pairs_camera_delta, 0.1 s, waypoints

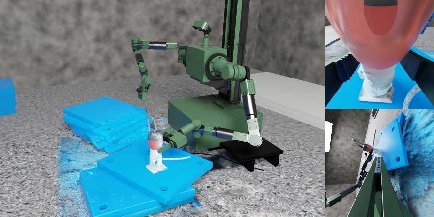R -125 -65 1922, 3 67 -74, -38 70 61, 0. L -34 208 1515, -79 43 -43, -57 -28 77, 64. Camera 965, 0 -94 -34

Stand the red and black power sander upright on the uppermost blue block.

R: position x=+0 y=+0 z=+0 rotation rx=-0.5 ry=-0.5 rz=-0.5 | L: position x=-1 y=+2 z=+0 rotation rx=+0.6 ry=+0.5 rz=-1.2 grip=-40
